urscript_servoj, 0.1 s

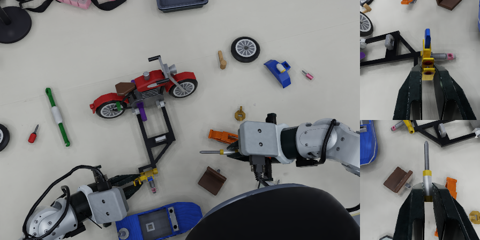R joints -12 -70 17 -46 42 43 28, 204 -80 85, 26 68 -69, 96 -27 9, 9. L joints -6 60 -27 0 -10 -31 -41, 212 99 33, 23 -86 -46, -91 -3 -41, 11. Camera 76 54 684, 33 -10 -94, -28 -96 0
servoj([-0.2159, -1.2281, 0.2936, -0.8032, 0.7348, 0.7586, 0.4971]) # right
rq_move(228) # right
servoj([-0.0992, 1.0466, -0.4741, -0.0014, -0.1792, -0.5417, -0.7210]) # left
rq_move(221) # left

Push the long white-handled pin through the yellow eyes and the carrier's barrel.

servoj([-0.4578, -1.0935, 0.5351, -0.7010, 0.6127, 0.8062, 0.5725]) # right
rq_move(255) # right
rq_move(255) # left
